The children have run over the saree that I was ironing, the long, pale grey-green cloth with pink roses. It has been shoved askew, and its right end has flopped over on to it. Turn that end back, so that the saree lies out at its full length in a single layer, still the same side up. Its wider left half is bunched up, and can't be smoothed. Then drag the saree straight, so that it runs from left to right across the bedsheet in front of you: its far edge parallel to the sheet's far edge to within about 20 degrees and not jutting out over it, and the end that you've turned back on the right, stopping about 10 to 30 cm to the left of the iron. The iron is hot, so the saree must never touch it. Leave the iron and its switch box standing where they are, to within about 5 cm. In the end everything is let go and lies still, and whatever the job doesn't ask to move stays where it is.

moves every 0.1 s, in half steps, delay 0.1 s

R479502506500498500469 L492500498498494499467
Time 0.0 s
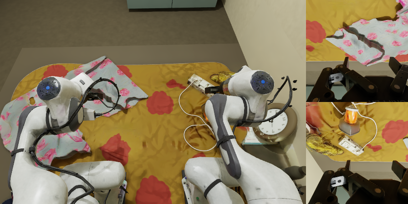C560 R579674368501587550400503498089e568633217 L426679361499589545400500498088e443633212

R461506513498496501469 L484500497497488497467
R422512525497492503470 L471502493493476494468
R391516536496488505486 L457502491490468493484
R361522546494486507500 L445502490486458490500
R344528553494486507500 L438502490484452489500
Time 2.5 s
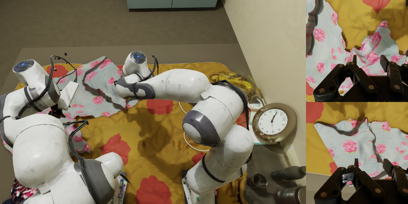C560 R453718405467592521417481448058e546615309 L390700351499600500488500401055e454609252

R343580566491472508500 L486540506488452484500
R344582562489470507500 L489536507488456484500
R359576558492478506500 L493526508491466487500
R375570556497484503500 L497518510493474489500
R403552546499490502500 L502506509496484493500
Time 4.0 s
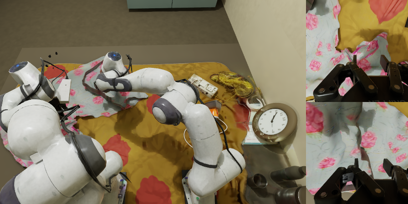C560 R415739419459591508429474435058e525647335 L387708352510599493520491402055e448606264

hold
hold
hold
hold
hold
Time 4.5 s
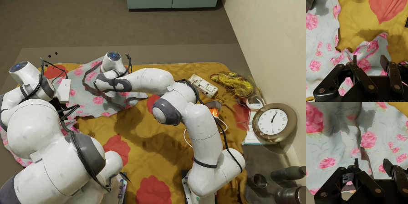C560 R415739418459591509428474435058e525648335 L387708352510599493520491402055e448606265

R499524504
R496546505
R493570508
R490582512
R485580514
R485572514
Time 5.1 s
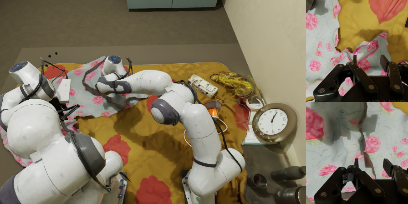C560 R416749418461592507428474436058e524651337 L387708352510599493520491402055e448606265

R486552512505500504500
R488534511505500504500
R491516510505498504500
R493504508
R494500507
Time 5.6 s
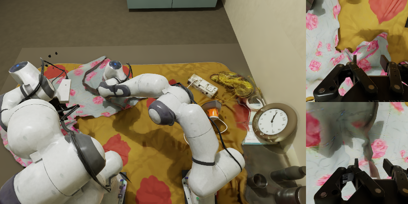C560 R415758419461592508427474436058e522658339 L387708352510599493520491402055e448606265

R496500507
R496502505
R496502505
R497502503
hold
hold
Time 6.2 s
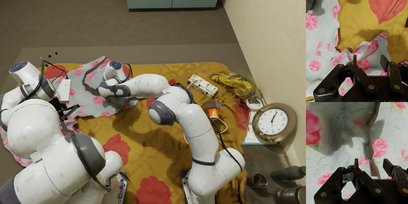C560 R414758420460591510428475436058e521658339 L387708352510599493520491402055e448606265

hold
hold
hold
R499500498498500501460
R499500498498500501460
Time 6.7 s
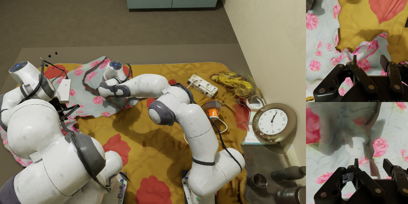C560 R414758420460591510428475435057e521658339 L387708352510599493520491402055e448606265

R499500498498500501460
R499502496498500501460
R502504494498500501475
R502504494498500499483
R506506500498502499489
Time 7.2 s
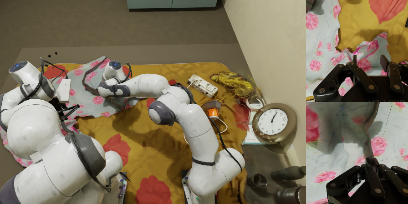C560 R414757420459591510429475435011e521658339 L387708352510599493520491402055e448606264

R505506497498502499489
R505506497498502499489
R505506497
R505506497
R505506497
R505506497
R505506497
R505506497
R505506497
R505506497
R505506497
R505504497
R505504497
R505506497
R505506497
R505504497
R505504497
R505506497
R505506497
R508488500
R511472503
R520438510
R528406519
R541368531502500494490
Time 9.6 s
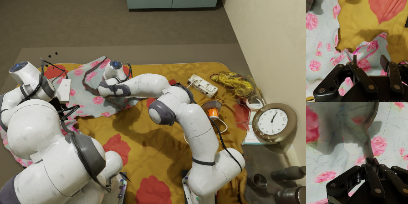C560 R414755421459591509428474436011e523656339 L387708352510599493519491402055e448606264

R551342540506500493490
R562332550509500490490 L520504504
R571338557512500489490 L537508509501498498500
R580354566512500487490 L574516518501494498500
R588368570513500483490 L603520527501490496500
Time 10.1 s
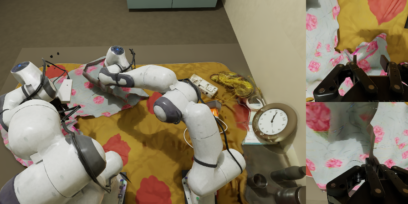C560 R423732429461591512427477435011e528647337 L391709352511599492520490402055e449606263

R594384576514498481490 L631528537503488497500
R597392581516498482490 L646534544503486497500
R598402586518498482490 L648540549503486497500
R599408588520498483490 L647544552503484497500
R602418591520496481490 L642548561503482497500
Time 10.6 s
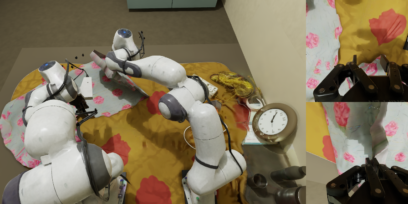C560 R441717444468593518425487435011e533643337 L418715360514599493526490404055e451607262

R603426594522496482490 L638552569504480495500
R607442597522496482490 L633560579502480492500
R606454599522494482490 L627570590500480492500
R604470600522494484490 L620584603499478489500
R601482601521494485491 L617592612498476487500
